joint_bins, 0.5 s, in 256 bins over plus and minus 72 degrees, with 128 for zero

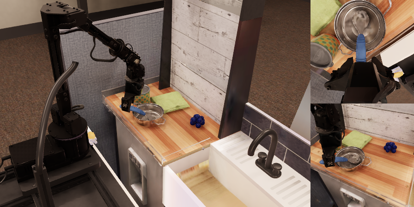R joints 16 1 44 14 48 48, 214 90 57, -7 17 -98, -67 -74 -8, 39. Camera -156 -729 630, 42 73 -54, 87 -50 0

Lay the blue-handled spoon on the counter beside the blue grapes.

129 131 130 130 122 126 0
